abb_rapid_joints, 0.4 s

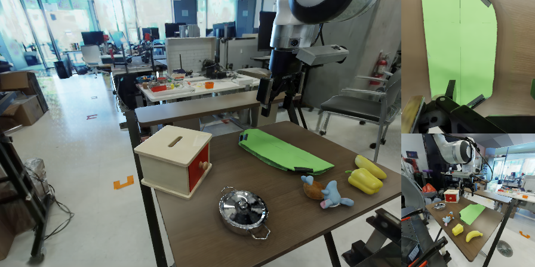R joints -8 42 16 -100 -17 143 5, 666 78 152, 3 0 -100, -22 98 0, 89. Camera 260 455 357, 83 -31 -46, -36 -93 -3
MoveAbsJ [-7.9,41.8,15.8,-100.4,-17.1,142.7,4.5], vmax, fine, tool0;
g_MoveTo 88.8;

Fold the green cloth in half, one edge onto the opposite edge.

MoveAbsJ [-8.3,39.4,16.0,-102.9,-16.3,140.9,4.2], vmax, fine, tool0;
